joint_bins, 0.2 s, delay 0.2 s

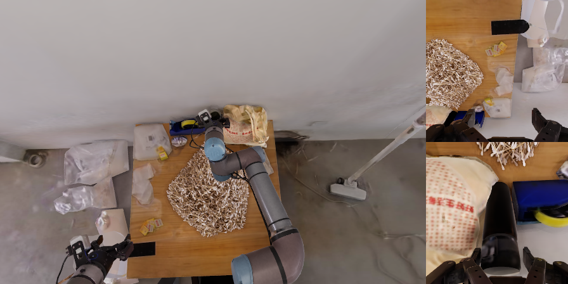R joints 105 -43 65 -154 -101 12, 873 8 195, 70 -1 -71, 2 100 0, 69. L joints 71 -126 113 -103 -83 -16, 374 358 405, 46 -2 -89, 1 100 -2, 88. Camera 467 25 1280, 25 -1 -97, -3 -100 0

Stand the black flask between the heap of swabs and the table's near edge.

128 128 128 128 128 128 202 128 128 128 128 128 128 255
